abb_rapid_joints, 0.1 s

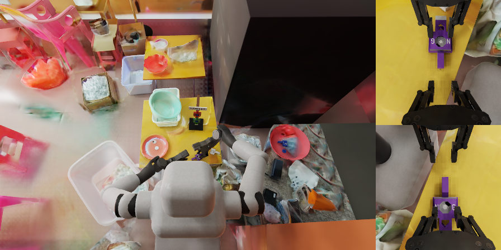R joints 57 23 -97 -51 15 -10 56, 382 -89 41, -22 46 -86, 91 42 -2, 28. L joints -16 33 63 -83 -22 16 -16, 338 -1 31, 29 -65 -70, -91 -41 0, 29. Camera -83 4 1414, 46 -1 -89, -2 -100 0
T_ROB_R: MoveAbsJ [56.6,23.4,-96.8,-51.3,15.4,-10.4,56.2], vmax, fine, tool0;
T_ROB_R: g_MoveTo 27.8;
T_ROB_L: MoveAbsJ [-16.2,33.5,63.2,-82.7,-21.7,15.6,-16.2], vmax, fine, tool0;
T_ROB_L: g_MoveTo 29.0;

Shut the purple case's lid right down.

T_ROB_R: MoveAbsJ [56.1,22.4,-96.9,-49.6,15.2,-11.1,56.0], vmax, fine, tool0;
T_ROB_R: g_MoveTo 26.6;
T_ROB_L: MoveAbsJ [-16.1,33.5,62.9,-83.0,-21.8,15.4,-16.0], vmax, fine, tool0;
T_ROB_L: g_MoveTo 29.8;
